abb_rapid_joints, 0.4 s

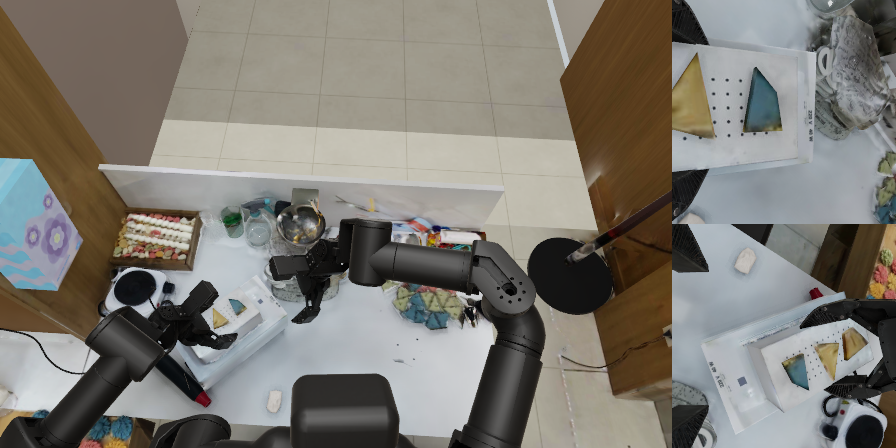R joints 73 -160 -78 -101 -64 36 43, 375 139 249, -21 49 -84, 92 39 0, 108. L joints 30 67 36 -143 52 72 -30, 334 292 174, 35 -40 -85, -73 -68 2, 91. Camera -6 7 1316, 49 2 -87, 6 -100 1
T_ROB_R: MoveAbsJ [73.5,-159.6,-77.8,-100.5,-64.4,36.1,43.0], vmax, fine, tool0;
T_ROB_R: g_MoveTo 108.0;
T_ROB_L: MoveAbsJ [29.9,66.8,35.9,-143.4,52.2,72.1,-29.8], vmax, fine, tool0;
T_ROB_L: g_MoveTo 91.1;

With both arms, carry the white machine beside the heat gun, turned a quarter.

T_ROB_R: MoveAbsJ [68.6,-136.8,-76.0,-121.2,-67.8,41.3,38.2], vmax, fine, tool0;
T_ROB_L: MoveAbsJ [15.4,58.4,31.8,-142.8,75.5,85.8,-1.7], vmax, fine, tool0;
T_ROB_L: g_MoveTo 69.6;
